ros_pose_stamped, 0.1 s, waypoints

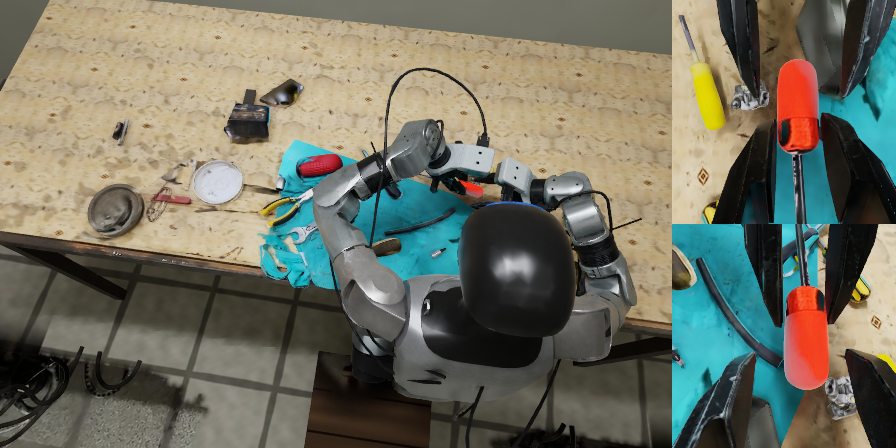R 284 -46 89, 19 78 -59, 98 -17 8, 48. L 291 -16 99, -4 -62 -79, -98 17 -9, 22. Camera -138 174 860, 38 5 -92, 14 -99 0
right_pose: {position: {x: 0.2836, y: -0.0460, z: 0.0894}, orientation: {x: -0.671, y: -0.587, z: -0.369, w: 0.262}}
right_gripper: {position: 0.0479}
left_pose: {position: {x: 0.2909, y: -0.0157, z: 0.0988}, orientation: {x: 0.598, y: -0.732, z: 0.241, w: 0.223}}
left_gripper: {position: 0.0217}

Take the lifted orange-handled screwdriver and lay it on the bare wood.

right_pose: {position: {x: 0.2837, y: -0.0459, z: 0.0898}, orientation: {x: -0.670, y: -0.589, z: -0.369, w: 0.263}}
right_gripper: {position: 0.0429}
left_pose: {position: {x: 0.2911, y: -0.0157, z: 0.0988}, orientation: {x: 0.598, y: -0.731, z: 0.241, w: 0.223}}
left_gripper: {position: 0.0000}
